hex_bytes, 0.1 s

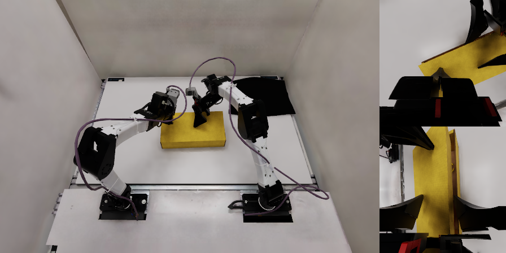R 10 854 594, -76 59 -25, 4 44 90, 82. L -111 825 592, 28 67 69, 93 1 -38, 0. Camera 946, -2 84 54, 100 2 0

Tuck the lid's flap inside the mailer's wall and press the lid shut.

8448017CE7E681D7D10A0800800800800800800FFF
